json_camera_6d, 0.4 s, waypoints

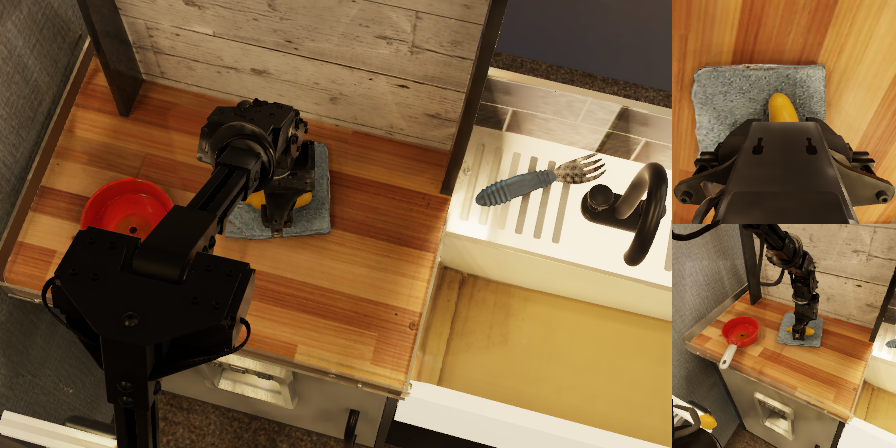R -55 -24 911, 0 36 93, 3 93 -36, 33. Camera 999, 0 -36 -93
{"arm": {"position": [-0.055, -0.024, 0.911], "rotation": [1.000, -0.026, 0.007, 0.027, 0.933, -0.359], "gripper": 0.033}}

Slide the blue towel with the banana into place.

{"arm": {"position": [-0.028, 0.016, 0.896], "rotation": [1.000, -0.020, 0.011, 0.022, 0.931, -0.365], "gripper": 0.033}}
